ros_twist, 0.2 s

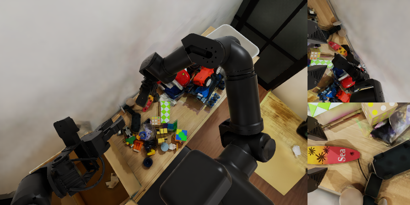R 450 -241 28, 0 0 -100, 95 32 -1, 57. L 384 0 343, 25 -68 -69, -58 -67 46, 44. Camera 168 32 966, 25 -27 -93, -74 -67 0

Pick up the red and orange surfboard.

right_twist: {linear: {x: -0.001, y: 0.000, z: -0.059}, angular: {x: 0.00, y: 0.00, z: 0.00}}
right_gripper: {position: 0.052}
left_twist: {linear: {x: 0.000, y: 0.000, z: 0.000}, angular: {x: 0.00, y: 0.00, z: 0.00}}
left_gripper: {position: 0.045}
